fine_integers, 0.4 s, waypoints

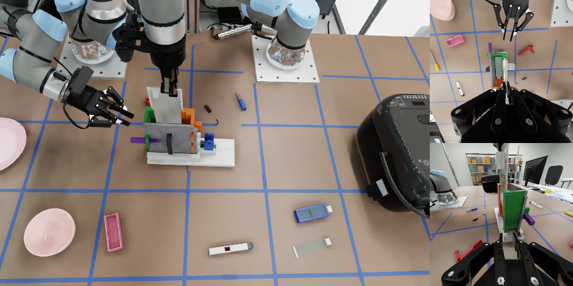R 372 -183 120, 23 85 -47, 97 -25 1, 27. L 395 -39 281, 0 1 -100, -100 6 0, 5. Camera 826 17 823, -47 7 -88, 2 100 7
37222,-18331,12013,-17901,-13849,-10796,2651,39516,-3946,28080,-21464,22775,107,500

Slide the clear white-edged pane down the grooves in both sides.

37212,-18324,12007,-17907,-13831,-10798,2714,39471,-3868,22227,-21486,22766,151,0
